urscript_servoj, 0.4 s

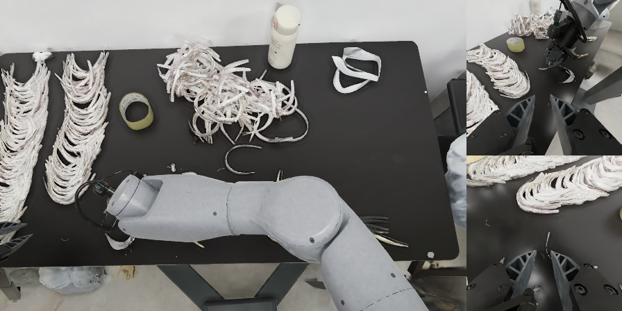R joints -21 -107 -24 -57 104 31 -23, 375 288 40, 26 42 -87, 85 -53 0, 23. L joints 43 9 -2 -81 -58 -19 -54, 296 447 138, 41 -58 -71, -82 -58 0, 25. Camera 165 22 925, 33 -2 -94, -6 -100 0
servoj([-0.3618, -1.8727, -0.4181, -0.9872, 1.8183, 0.5464, -0.3984]) # right
rq_move(180) # right
servoj([0.7520, 0.1501, -0.0328, -1.4077, -1.0189, -0.3384, -0.9478]) # left
rq_move(173) # left

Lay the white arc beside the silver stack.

servoj([-0.2481, -1.6740, -0.2705, -1.3711, 1.9209, 0.6191, -0.6169]) # right
rq_move(178) # right
rq_move(174) # left
